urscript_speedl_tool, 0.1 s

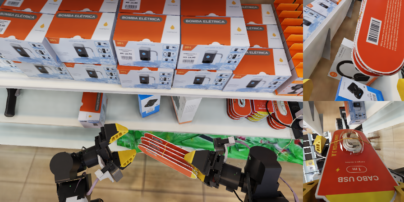R 112 577 109, -88 29 38, 26 96 -14, 69. L -72 582 169, 93 -3 37, 19 89 -41, 94. Camera 756, 0 88 47, 100 0 0

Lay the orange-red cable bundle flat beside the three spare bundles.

speedl(in_tool([-0.041, -0.037, 0.015, 0.20, -0.30, 0.46]), a=5) # right
rq_move(175) # right
speedl(in_tool([0.064, 0.040, 0.058, -0.22, 0.46, 0.47]), a=5) # left
rq_move(0) # left
